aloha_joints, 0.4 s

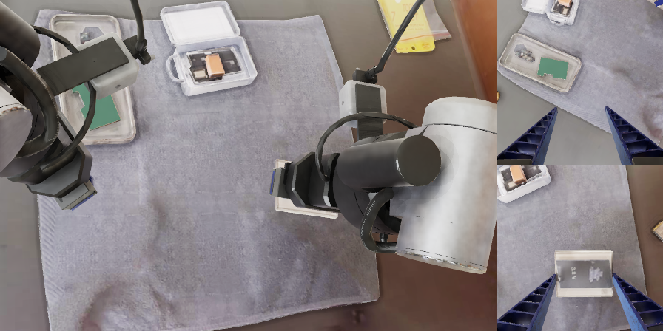R joints -42 -42 57 -115 -29 90 -6, 345 -144 60, 37 -8 -93, -21 -98 0, 77. L joints -45 59 -54 -101 70 51 105, 397 123 85, 22 -45 -87, -89 -45 0, 70. Camera 141 201 711, 32 -37 -87, -17 -93 33
[-0.789, 1.025, -0.944, -1.766, 1.218, 0.887, 1.835, 0.68, -0.736, -0.726, 0.998, -2.011, -0.507, 1.572, -0.107, 0.74]

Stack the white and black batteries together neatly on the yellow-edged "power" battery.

[-0.789, 1.025, -0.944, -1.766, 1.218, 0.887, 1.835, 0.68, -0.663, -0.802, 0.898, -1.999, -0.524, 1.591, 0.031, 0.35]
